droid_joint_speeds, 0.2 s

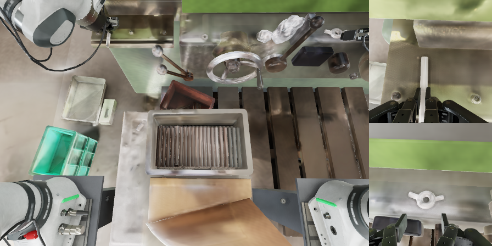R joints -26 15 4 -154 -34 206 9, 530 -514 176, 60 4 -80, 7 -100 0, 57. L joints -23 23 15 -135 29 182 -42, 594 324 131, 42 2 -91, 4 -100 0, 12. Camera 62 23 723, 29 2 -96, 1 -100 -2

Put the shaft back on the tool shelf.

[0.00, 0.03, 0.00, 0.02, 0.00, 0.02, 0.00, 0.37, 0.00, 0.00, 0.00, 0.00, 0.00, 0.00, 0.00, 1.00]
